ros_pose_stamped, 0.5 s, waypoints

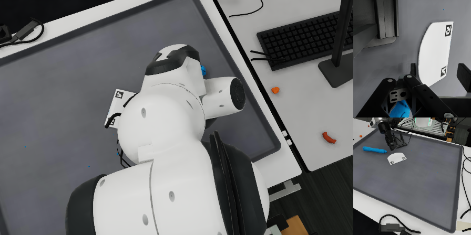R 526 -15 41, 40 57 -72, 42 59 69, 61. Camera 153 27 1006, 31 -12 -94, -37 -93 0
pose: {position: {x: 0.5265, y: -0.0151, z: 0.0410}, orientation: {x: 0.283, y: 0.884, z: 0.356, w: 0.112}}
gripper: {position: 0.0614}

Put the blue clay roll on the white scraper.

pose: {position: {x: 0.5340, y: -0.0504, z: 0.0910}, orientation: {x: 0.359, y: 0.887, z: 0.277, w: 0.089}}
gripper: {position: 0.0616}
